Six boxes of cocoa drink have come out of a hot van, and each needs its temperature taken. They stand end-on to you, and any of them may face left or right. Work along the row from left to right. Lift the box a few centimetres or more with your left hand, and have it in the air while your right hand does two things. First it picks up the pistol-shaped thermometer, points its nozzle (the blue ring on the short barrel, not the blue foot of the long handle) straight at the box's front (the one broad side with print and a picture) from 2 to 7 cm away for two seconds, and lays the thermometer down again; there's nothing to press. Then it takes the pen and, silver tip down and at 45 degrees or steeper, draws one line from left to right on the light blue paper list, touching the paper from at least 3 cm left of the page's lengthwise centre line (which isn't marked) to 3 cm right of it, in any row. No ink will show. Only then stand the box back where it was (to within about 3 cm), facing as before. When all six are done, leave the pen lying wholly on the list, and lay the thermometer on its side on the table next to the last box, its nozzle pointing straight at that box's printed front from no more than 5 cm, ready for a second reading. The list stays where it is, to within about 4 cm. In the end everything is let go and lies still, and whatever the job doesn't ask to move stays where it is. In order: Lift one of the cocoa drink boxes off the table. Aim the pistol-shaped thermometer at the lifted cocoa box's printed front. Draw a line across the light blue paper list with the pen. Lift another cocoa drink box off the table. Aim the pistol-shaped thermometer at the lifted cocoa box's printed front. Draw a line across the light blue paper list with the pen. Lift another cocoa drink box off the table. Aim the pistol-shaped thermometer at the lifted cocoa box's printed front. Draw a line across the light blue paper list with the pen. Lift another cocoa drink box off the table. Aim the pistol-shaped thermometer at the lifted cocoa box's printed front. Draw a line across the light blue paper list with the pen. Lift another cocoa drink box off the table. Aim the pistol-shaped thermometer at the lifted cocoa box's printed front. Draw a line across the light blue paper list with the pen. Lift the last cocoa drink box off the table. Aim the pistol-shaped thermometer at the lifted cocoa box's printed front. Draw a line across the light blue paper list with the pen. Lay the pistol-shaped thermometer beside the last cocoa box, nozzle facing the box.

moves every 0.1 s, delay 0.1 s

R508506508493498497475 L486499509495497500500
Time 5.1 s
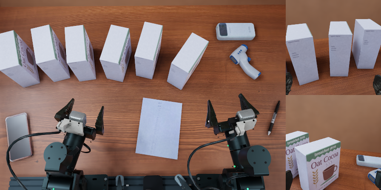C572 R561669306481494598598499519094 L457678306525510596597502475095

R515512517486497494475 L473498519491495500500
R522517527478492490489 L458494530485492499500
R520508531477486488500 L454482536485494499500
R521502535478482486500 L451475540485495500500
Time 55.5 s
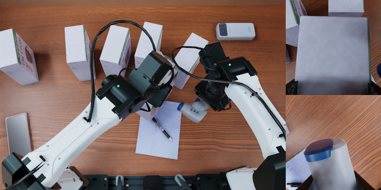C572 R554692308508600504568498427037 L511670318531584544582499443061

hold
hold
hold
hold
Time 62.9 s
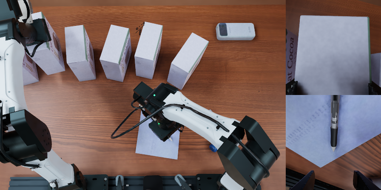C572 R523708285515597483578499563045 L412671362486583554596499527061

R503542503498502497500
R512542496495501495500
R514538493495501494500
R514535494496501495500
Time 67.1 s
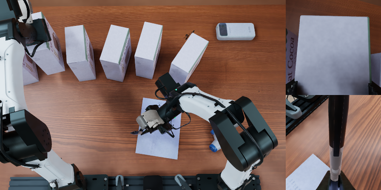C572 R497710285429553454448504585010 L412671361486583554596499527061

R502496501500500503491
R502496501500500503491
R501496501500500503491
R501496502500500503491
R501496501500500503491
R502497501500500503491
R502497501500500503491
R502497501500500503491
R501504498499500504491
R501512495498499505491
R502519491495499504491
R505522485493499504491
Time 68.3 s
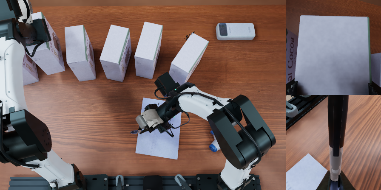C572 R495712286428552455447501585010 L412671361486583554596499527061

R517515483496502504491
R530513482498505502491
R540513481499508498491
R544514483501510495491
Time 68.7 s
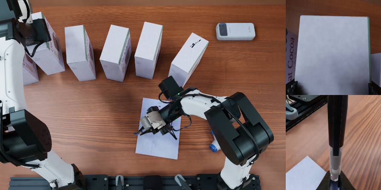C572 R497713284421542456450496586010 L412671361486583554596499527061

R544514486502512494491
R543514488502513493491
R543514489501514492491
R542514490500515492491
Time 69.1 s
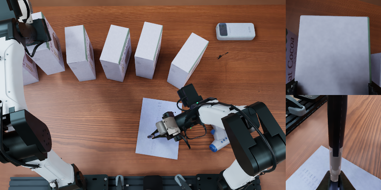C572 R508713282415541467461495592010 L412671361486583554596499527061

R541513491499517492491
R541514491498518491491
R538514491497517491491
R535513492495517491491
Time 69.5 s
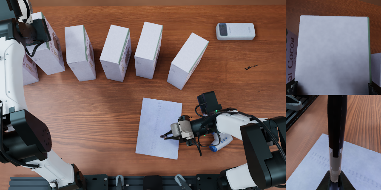C572 R518712282410541483479495598010 L412671361486583554596499527061

R525514491496511492491
R516514490497506492491
R511497491497503491491
R511480492498503490491
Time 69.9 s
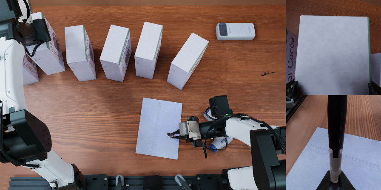C572 R524712282410542491489498599010 L412671361486583554596499527061

R507476501498508483491
R501477513499513478491
R499490513491520471491
R500503510485526467491
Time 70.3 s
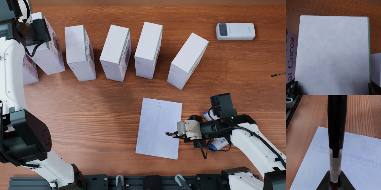C572 R524705282418557495494499600010 L412671361486583554596499527061

R502511510482531465491
R504513510483533464491
R505512512486533464491
R505512513487533464491
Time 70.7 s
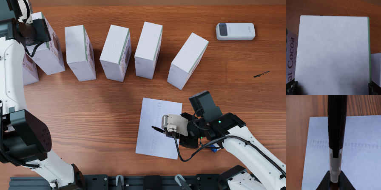C572 R522706283441581497516515598010 L412671361486583554596499527061

R505512513489533464491 L500514501
R504510514491532465491 L500527501
R503508514492531466491 L500534500
R502506513493530466491 L500532498
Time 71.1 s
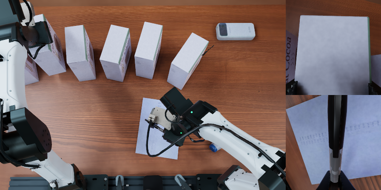C572 R521710284475597493547518587010 L412676362486583554596499527061

R501507512494527468491 L500523500
R500508512495525471491 L500517501
R502516510498520478491 L500514501
R503524508500515485491 L500514501
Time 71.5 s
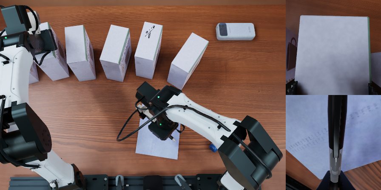C572 R519713286506598483570508571010 L412685361486584553596499527061

R505528504501509490491 L500510501
R504529503502505494491 L500505501
R505519501502502496491 L499501502
R510510497500501496491 L499501502
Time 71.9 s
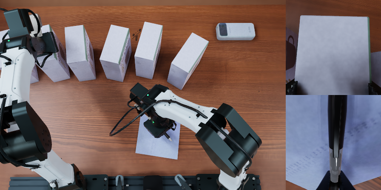C572 R518721288512598482577502563010 L412688361486584553596499527061

R512506495499500496491 L500501502
R512505495499500496491 L499501502
R513505495499500496491 L499501502
R513505495499500496491 L500501502
R513505495499500496491 L500501502
R513505494499500496491 L499501502
R513505494499500496491 L499501502
R510503497500500496491 L500501502
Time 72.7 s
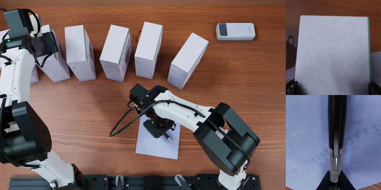C572 R518722288512598482578502563010 L412688361486584553596499527061

R508502498500500497491 L500501502
R508502498 L499501502
R507502498 L499501502
R507502498 L500501502
R507502498 L500501502
R507502498 L499501502
R507502498 L499501502
R507502498 L500501502
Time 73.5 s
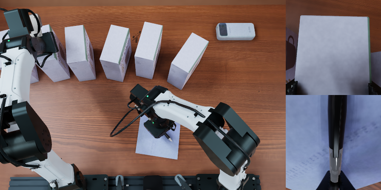C572 R519723288513598483578501563010 L412688361486584553596499527061

R505502498 L500501502
R503501499 L499501502
R503500499 L499501502
R502500499 L499501502
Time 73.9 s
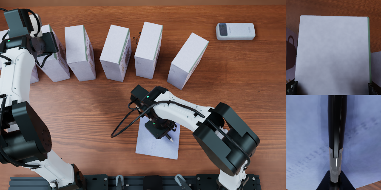C572 R520723288514597483578500563010 L412688361486584553596499527061

R502500499 L500501502
R502500499 L500501502
R502500499 L500501502
R502500499 L500501501
L500501501
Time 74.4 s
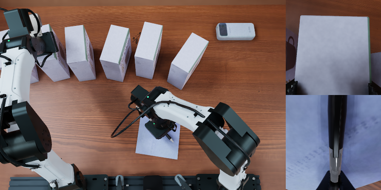C572 R520723288515597482578500563010 L412687361486583553596499527061

L500501502
L500502501
R500500500500500500536 L500502502500500500534
R500500500500500500536 L500502502500500500534
R500500500500500500523 L500502501500500500526
